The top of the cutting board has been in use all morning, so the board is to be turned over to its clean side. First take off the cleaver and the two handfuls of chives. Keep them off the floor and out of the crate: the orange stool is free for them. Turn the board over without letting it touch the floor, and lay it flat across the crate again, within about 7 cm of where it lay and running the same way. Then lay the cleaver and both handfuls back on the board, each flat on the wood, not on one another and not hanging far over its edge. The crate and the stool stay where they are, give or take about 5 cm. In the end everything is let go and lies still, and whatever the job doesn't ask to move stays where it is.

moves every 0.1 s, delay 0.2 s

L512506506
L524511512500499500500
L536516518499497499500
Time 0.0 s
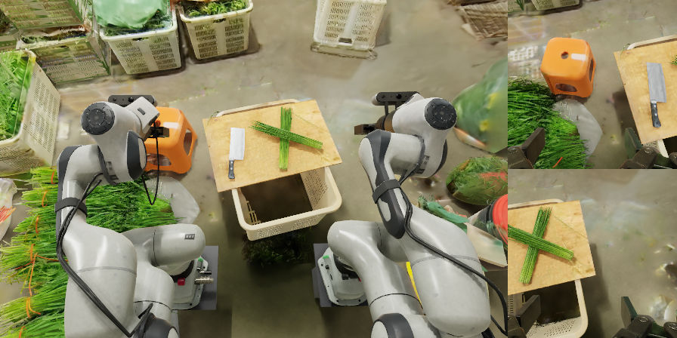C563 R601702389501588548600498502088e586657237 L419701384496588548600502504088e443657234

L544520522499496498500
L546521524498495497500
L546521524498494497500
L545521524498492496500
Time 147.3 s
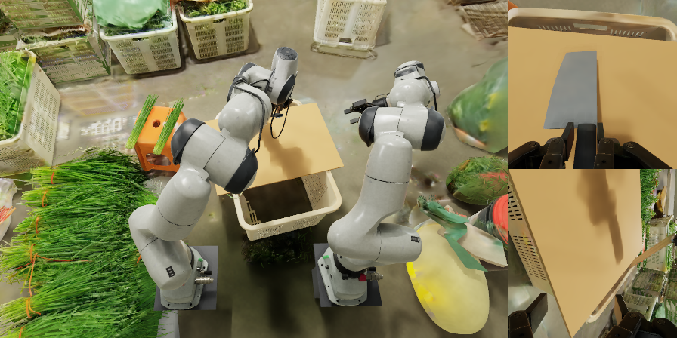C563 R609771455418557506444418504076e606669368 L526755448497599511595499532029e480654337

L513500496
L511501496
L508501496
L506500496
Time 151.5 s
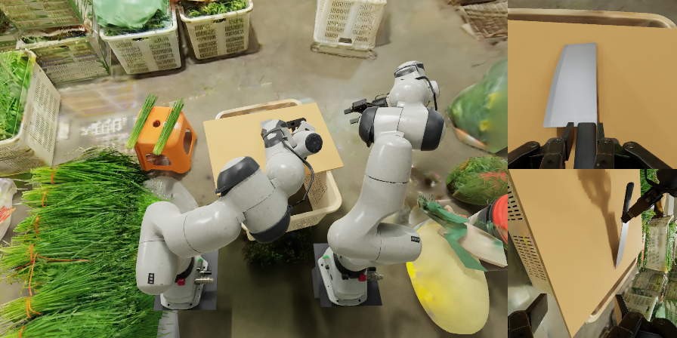C563 R609771455418557506444418504076e606669368 L537789432481581556595501531029e506669312

L490510501513500504490
L490505503512500503490
L491500505510499502490
L491498505509499501490e508519483
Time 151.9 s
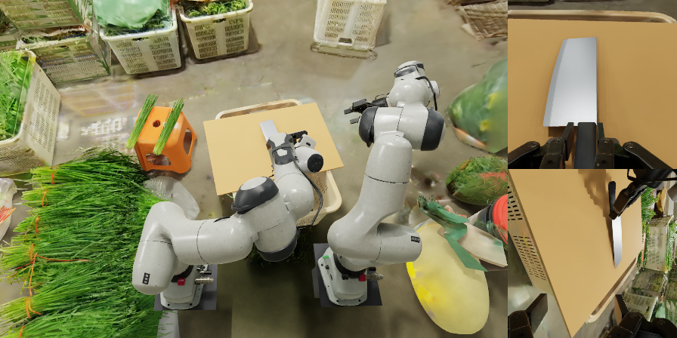C563 R609771455418557506444418504076e606669368 L537797430478573564595502531029e512680305

L492495506508499501490
L492495506508499501490
L492497506508500501490
L492497506507500501490
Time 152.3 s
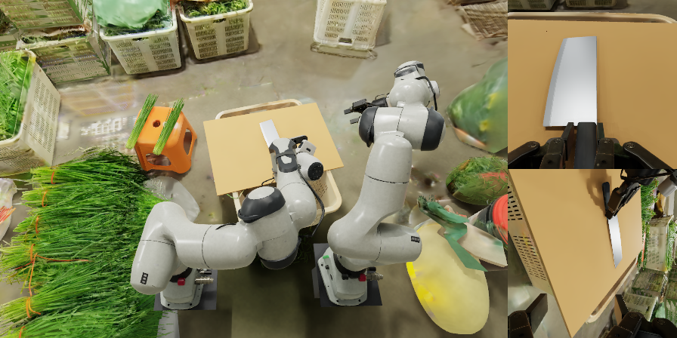C563 R609771455418557506444418504076e606669368 L537799430477570568595501532029e515685302

L492498506506500501490
L492498506506500501490
L492498506505500501490
L491498506504500500490
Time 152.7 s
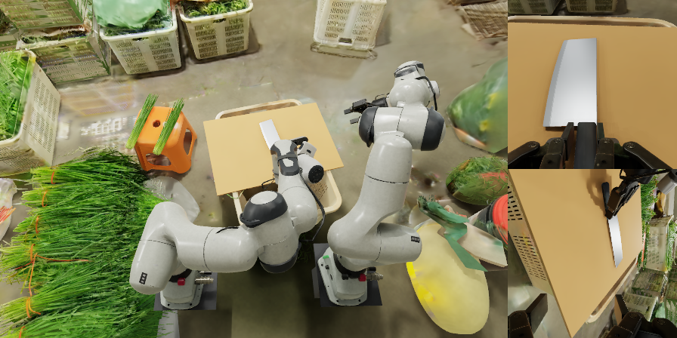C563 R609771455418557506444418504076e606669368 L537799430476568569595501532029e515687300

L491498506504500500490
L491498506504500500490
L491498506504500500490
L492498506503501500490
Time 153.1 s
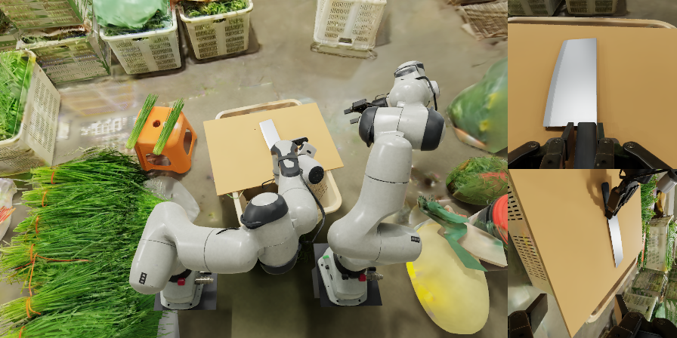C563 R609771455418557506444418504076e606669368 L537799430476567570595501532029e515688299

L492498506503501500490
L491498506
L491498506
L491498506
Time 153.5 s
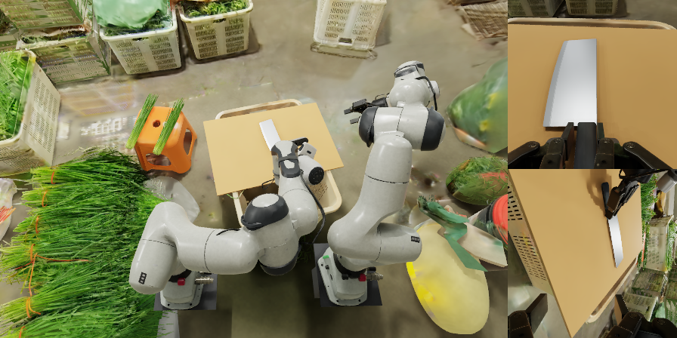C563 R609771455418557506444418504076e606669368 L537799430476567570595501532029e516688299

L492498506
L491498506
L492498506
L494498504
L497498502
L497498502503501500521
L497498502503501500521
L497498502503500500521
L497497502502500500513
L498495501
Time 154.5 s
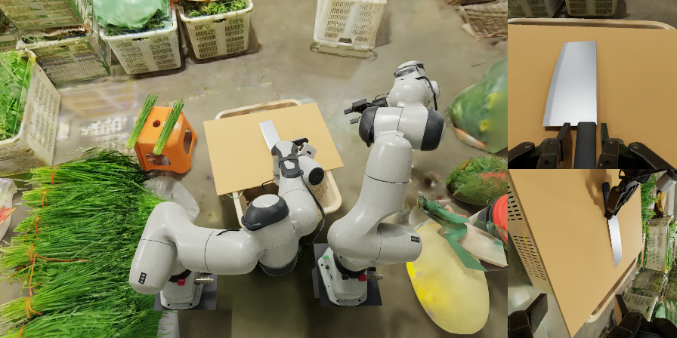C563 R609771455418557506444418504076e606669368 L537800430475566571595501532049e516689299

L498494501
L498494500
L497495500
L497497498
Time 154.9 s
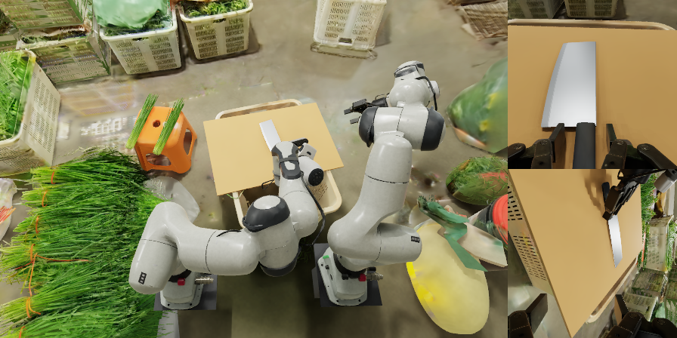C563 R609771455418557506444418504076e606669368 L537800430476565572595501532050e516690298

L496499498
L497501497
L498485498
L499469499
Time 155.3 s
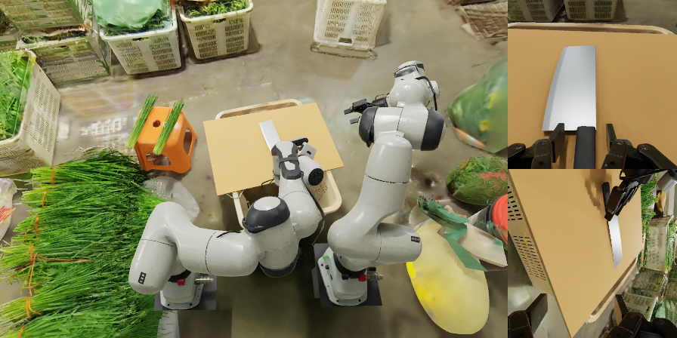C563 R609771455418557506444418504076e606669368 L537799430476565572595501532050e516690297

L492459501
L484455500
L470464500496501500500
L461473502494501500500
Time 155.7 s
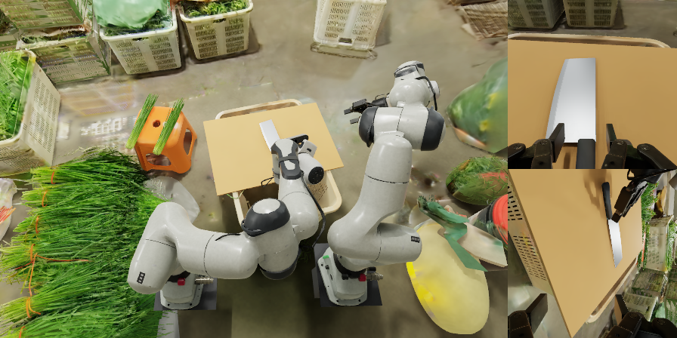C563 R609771455418557506444418504076e606669368 L536790433476562575595499532050e515687296

L455484504494502500534
L453491505493503500534
L454496507493504500533
L455499508492505500520
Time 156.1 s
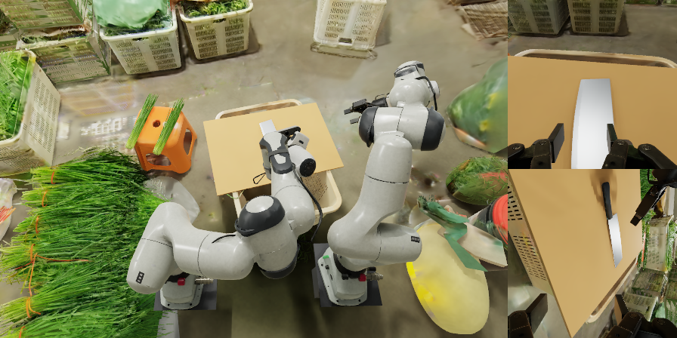C563 R609771455418557506444418504076e606669368 L524782435476563574595498532064e513680296

L456500510492505500507
L457501510491506500500
L458501511491506499500
L459501510491506499500
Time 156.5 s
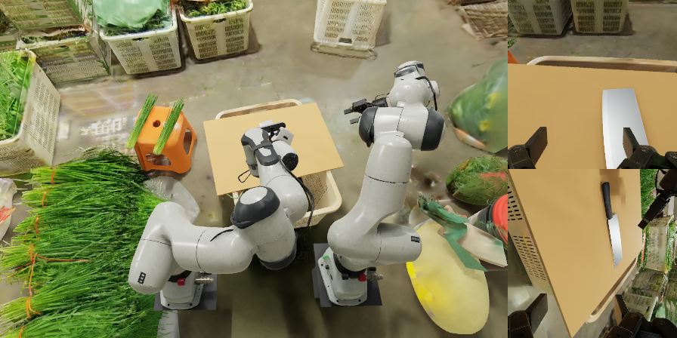C563 R609771455418557506444418504076e606669368 L509782439477564573596500530084e511676302

L460502510491506499500
L461502510491506498500
L462503510491507498500
L463504510491507498500
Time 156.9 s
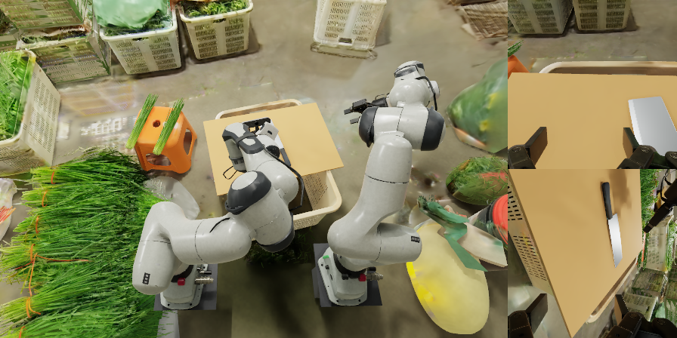C563 R609771455418557506444418504076e606669368 L494782444479567571596502526084e508672312

L463503510491507497500
L464503511491507497500
L465501512492507497500
L465500513492507497500
